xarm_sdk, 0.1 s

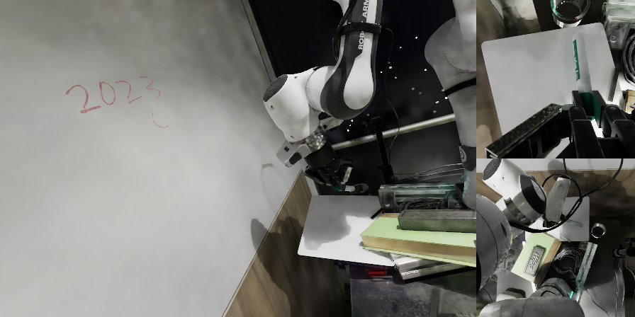R 318 -28 145, -11 -36 -93, -97 24 3, 16. Camera 212 608 451, 50 -85 -19, -83 -40 -39
arm.set_servo_cartesian([318.4, -27.7, 145.4, 178.4, -21.9, -103.4])
arm.set_gripper_position(154)

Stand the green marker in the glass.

arm.set_servo_cartesian([313.2, -90.1, 165.3, 172.1, -1.9, -98.6])
arm.set_gripper_position(4)
